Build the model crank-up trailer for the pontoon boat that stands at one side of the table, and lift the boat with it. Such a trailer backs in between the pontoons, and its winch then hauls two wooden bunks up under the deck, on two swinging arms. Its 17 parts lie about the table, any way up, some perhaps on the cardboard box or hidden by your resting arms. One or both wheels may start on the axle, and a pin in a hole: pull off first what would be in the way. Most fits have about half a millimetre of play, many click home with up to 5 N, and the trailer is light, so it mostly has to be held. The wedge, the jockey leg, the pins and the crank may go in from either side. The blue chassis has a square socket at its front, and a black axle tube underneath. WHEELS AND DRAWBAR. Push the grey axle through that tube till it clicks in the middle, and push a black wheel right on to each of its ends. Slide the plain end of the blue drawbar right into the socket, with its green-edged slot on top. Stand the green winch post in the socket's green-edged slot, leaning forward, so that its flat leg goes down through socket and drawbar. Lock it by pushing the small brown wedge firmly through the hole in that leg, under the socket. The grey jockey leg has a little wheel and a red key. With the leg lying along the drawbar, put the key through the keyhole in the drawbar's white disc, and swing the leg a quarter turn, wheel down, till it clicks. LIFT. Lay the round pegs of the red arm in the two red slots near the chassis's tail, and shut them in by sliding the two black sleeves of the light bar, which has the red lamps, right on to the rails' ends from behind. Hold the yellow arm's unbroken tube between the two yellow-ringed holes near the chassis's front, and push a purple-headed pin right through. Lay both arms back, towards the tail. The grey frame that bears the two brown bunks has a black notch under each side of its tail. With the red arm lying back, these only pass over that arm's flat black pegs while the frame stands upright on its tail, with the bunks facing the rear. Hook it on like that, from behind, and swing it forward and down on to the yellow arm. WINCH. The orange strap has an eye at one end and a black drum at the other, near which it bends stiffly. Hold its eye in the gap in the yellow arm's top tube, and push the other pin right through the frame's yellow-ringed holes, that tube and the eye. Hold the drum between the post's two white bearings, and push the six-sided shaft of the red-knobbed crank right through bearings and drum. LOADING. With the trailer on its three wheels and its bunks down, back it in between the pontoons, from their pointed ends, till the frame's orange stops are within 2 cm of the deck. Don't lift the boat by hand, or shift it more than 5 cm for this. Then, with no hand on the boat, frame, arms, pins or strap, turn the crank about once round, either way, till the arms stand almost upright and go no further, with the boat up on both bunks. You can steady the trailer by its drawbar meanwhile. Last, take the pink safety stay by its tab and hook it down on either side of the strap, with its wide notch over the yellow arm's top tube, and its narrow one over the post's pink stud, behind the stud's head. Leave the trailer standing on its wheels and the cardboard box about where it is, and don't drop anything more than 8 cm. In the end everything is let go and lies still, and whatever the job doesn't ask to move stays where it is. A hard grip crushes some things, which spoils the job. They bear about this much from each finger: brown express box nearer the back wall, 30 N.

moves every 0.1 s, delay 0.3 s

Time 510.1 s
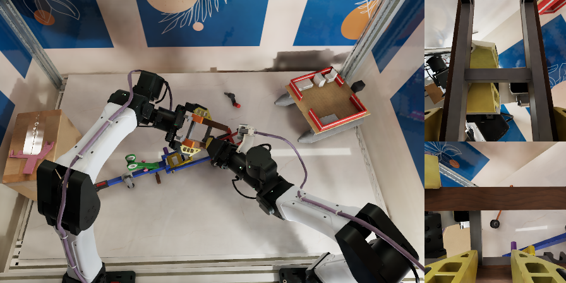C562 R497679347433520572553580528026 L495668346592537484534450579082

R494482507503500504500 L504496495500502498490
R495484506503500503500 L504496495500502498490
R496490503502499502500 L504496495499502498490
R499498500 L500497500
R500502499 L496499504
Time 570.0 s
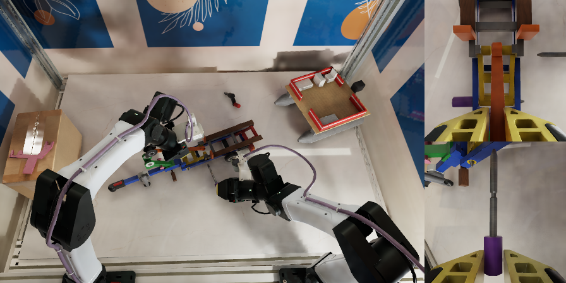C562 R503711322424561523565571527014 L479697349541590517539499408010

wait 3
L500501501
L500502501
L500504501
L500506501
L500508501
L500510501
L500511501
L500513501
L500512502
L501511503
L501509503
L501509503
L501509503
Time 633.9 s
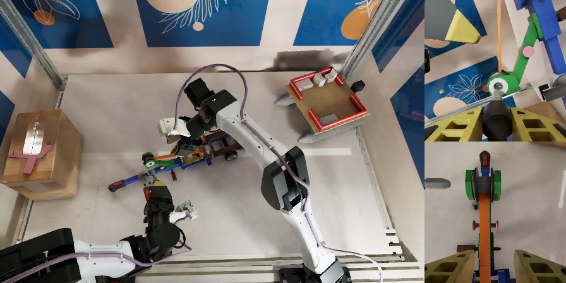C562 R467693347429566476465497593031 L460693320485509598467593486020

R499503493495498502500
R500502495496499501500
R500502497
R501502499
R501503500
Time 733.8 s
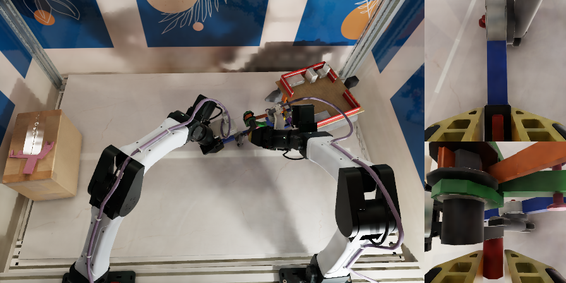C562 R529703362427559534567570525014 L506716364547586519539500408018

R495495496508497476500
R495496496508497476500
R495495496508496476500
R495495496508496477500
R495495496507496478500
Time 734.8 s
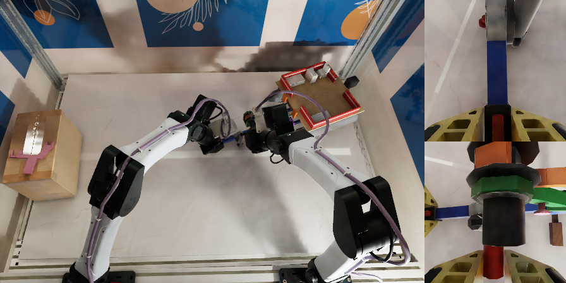C562 R531703362471581551594513533014 L506716364547586519539500408018

R487491494500495497500
R485489493499495498500
R482486492499495501500
R480484491498495503500
R478480491497495504500
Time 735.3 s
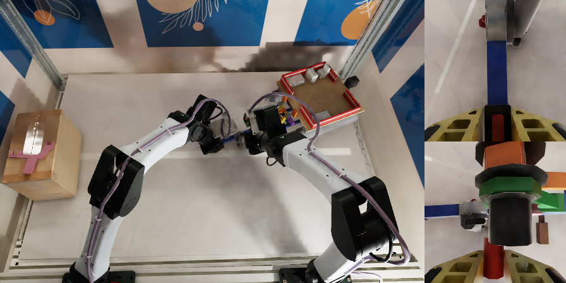C562 R532703362483582555595498533014 L506716364547586520539500408018

R477477491497495505500
R478474491497495506500
R480472492498496506500
R482474493498496507500
R483476494499497507500
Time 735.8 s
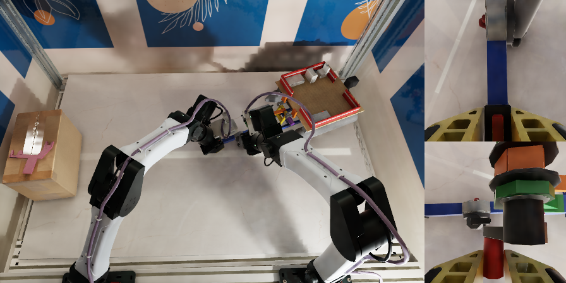C562 R530702362486582555594494534014 L506716364547586520539500408018

R483477494499497507500
R483477495500497507500
R483477495500497507500
R483478495500497508500
R485480496500497507500
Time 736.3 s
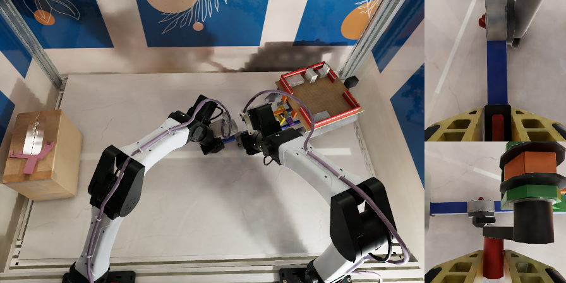C562 R530701361486583553594494534014 L507716364547586520538500408018

R488483497501497507500
R490485497501498506500
R492488498501498505500
R494491499501498503500
R496495500501498502500
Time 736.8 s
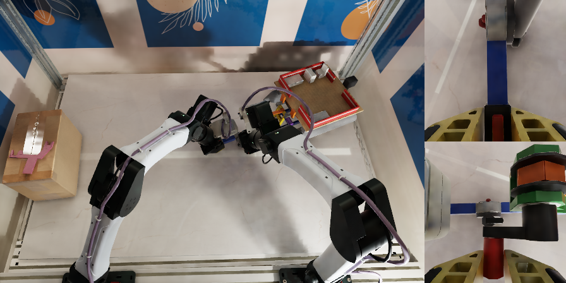C562 R528699360484584552594496535014 L507716364547586520538500408018

R497498500
R497499501
R497499501
R497499501
R498499500
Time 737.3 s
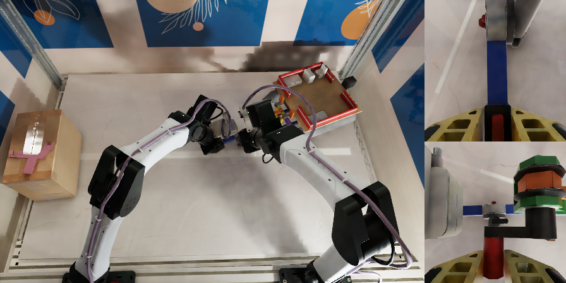C562 R526696360481583552594499535014 L507716364547586520538500408018

R498499501
R498499501
R498500501
R498499501
R498499501
R498499501
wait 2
R501497502
R503495502
R503493502
R503490503
R504488503
R504486503
R504488503
R504490502
R503491503
R503491503
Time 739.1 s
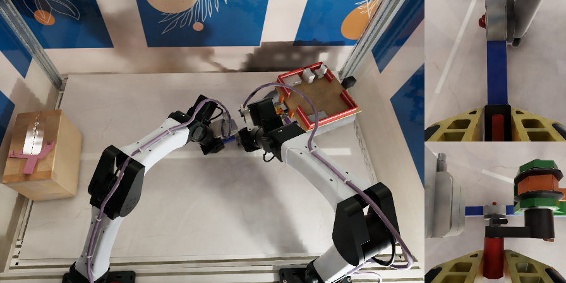C562 R527695360480583552593500536014 L507716364547586520538500408018

R503492502
R503492503
R503493502
R502494502
R502495502
R502495502
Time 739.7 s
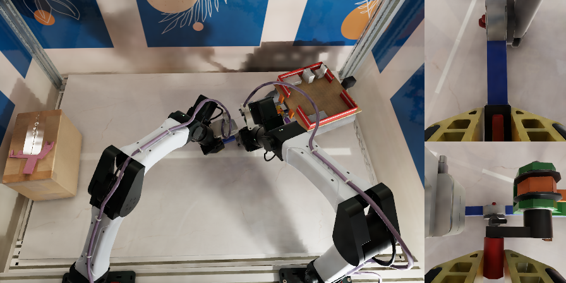C562 R527694360480583551593500536014 L507716364547586520538500408018

R502496502
R501496503
R501497503
R501497503
R501497502
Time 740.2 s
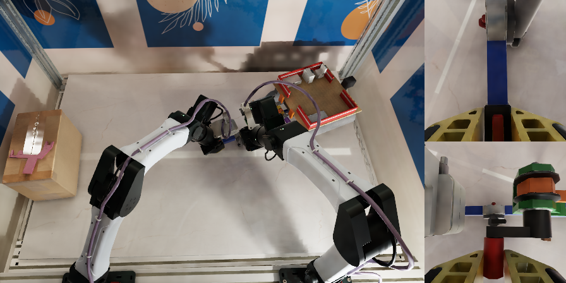C562 R527693360480583551593500537014 L507716364547586520538500408018

R501497502
R501497502
R501498502
R501498502
R500498502
R500498502
R500498502
R500498502
R500498502
R500499502
R500499502
R500499502
R500499502
R501496502
R503494502
R504492503
R505490503
R504492503
R503494503
R502494503
R502494503
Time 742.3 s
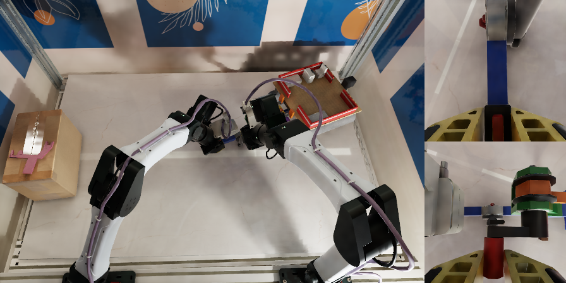C562 R528692360480584551593500537014 L507716364547586520538500408018

R503495503
R502495503
R502495503
R502495503
R502496503
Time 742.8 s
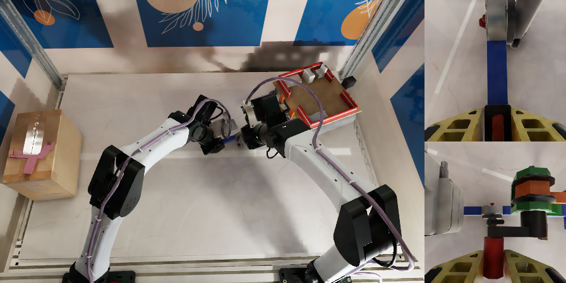C562 R528691360480584551593500537014 L507716364547586520538500408018

R501496503
R501497502
R501496502
R501497502
R501497502
R500497502
R500497502
R500497502
R501497502
R501497502
R500497502
R500497502
R500498502
R500498502
R500498501
R499498501
R499498501
R500498501
R500498502
R500498501
R499499501
R499499501
R500500500502500501500
R500501500503500501500
R500503499504500502500
R499505498505500502500
R498507497506500503500
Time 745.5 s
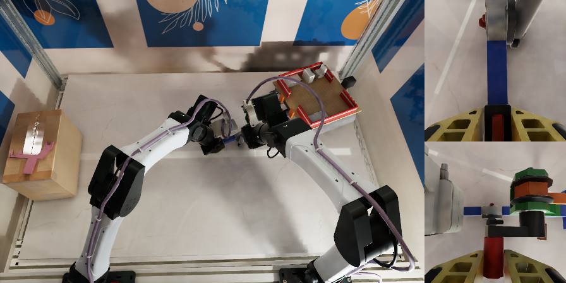C562 R528690360479583551593500537014 L507716364547586519538500408018

R497508497505499502500
R495511498504499502500
R494514498
R493516497
R492519497
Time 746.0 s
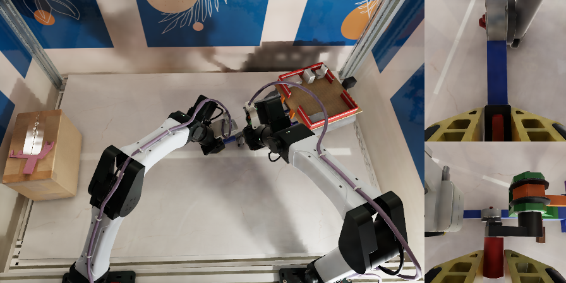C562 R529690360478580555593500537014 L507716364547586519538499408018

R493522496
R493524496
R493524496
R493523496
R493523495
